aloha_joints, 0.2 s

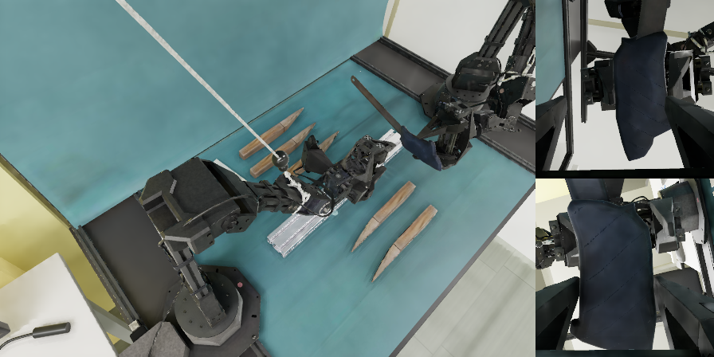R joints 36 0 51 67 -69 70, -66 -73 206, 39 92 -4, -25 6 -96, 47. L joints -4 1 47 -2 -39 -95, -31 -1 192, -5 -99 -15, 10 -15 98, 64. Camera -211 496 792, 42 -37 -83, -66 -75 0
[-0.071, 0.009, 0.822, -0.035, -0.683, -1.661, 0.98, 0.630, 0.000, 0.884, 1.173, -1.204, 1.213, 0.72]

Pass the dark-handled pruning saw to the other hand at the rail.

[-0.076, 0.059, 0.788, -0.041, -0.743, -1.702, 1.00, 0.630, 0.000, 0.884, 1.173, -1.204, 1.213, 0.05]
